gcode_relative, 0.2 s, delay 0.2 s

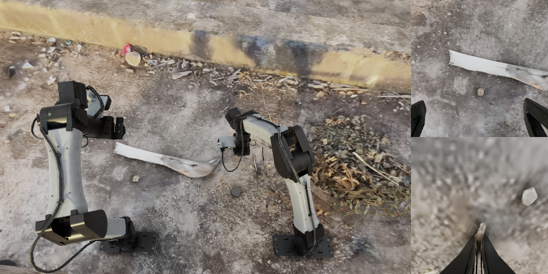R 378 -109 13, 1 0 -100, 100 -1 1, 8. L 279 350 321, 49 -1 -87, -1 -100 1, 98. Camera -166 5 941, 56 4 -83, 3 -100 -3

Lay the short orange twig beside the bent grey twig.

T1 G91 G1 X-2.5 Y-2.4 Z23.9 A0.0 B0.2 C-8.8 S0.0
